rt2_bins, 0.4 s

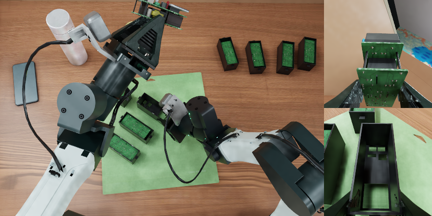R 326 32 34, 47 65 -59, 80 -59 -1, 40. L 355 57 452, 72 -59 37, -65 -38 66, 34. Camera 45 49 863, 35 -1 -94, -2 -100 1

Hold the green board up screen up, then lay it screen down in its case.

0 127 128 129 128 128 128 98 135 119 90 140 185 122 193
